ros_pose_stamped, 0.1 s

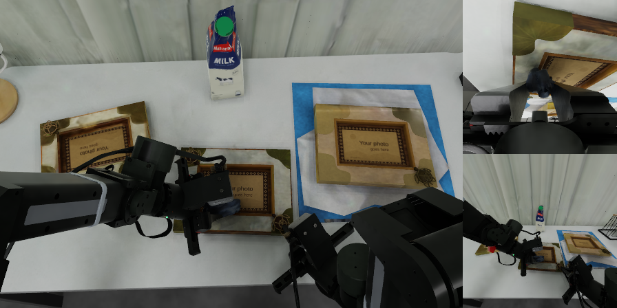R 327 -89 27, 70 54 -47, -62 79 -1, 0. L 361 39 39, 14 -63 -76, 98 21 1, 28. Camera 152 -5 702, 44 3 -90, 3 -100 -2
right_pose: {position: {x: 0.3274, y: -0.0893, z: 0.0268}, orientation: {x: -0.281, y: 0.810, z: 0.165, w: 0.488}}
right_gripper: {position: 0.0000}
left_pose: {position: {x: 0.3608, y: 0.0392, z: 0.0393}, orientation: {x: 0.592, y: 0.729, z: -0.214, w: 0.268}}
left_gripper: {position: 0.0277}

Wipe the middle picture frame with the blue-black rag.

right_pose: {position: {x: 0.3218, y: -0.0933, z: 0.0154}, orientation: {x: -0.276, y: 0.826, z: 0.159, w: 0.466}}
left_pose: {position: {x: 0.3503, y: 0.0051, z: 0.0306}, orientation: {x: 0.589, y: 0.739, z: -0.215, w: 0.248}}
left_gripper: {position: 0.0000}
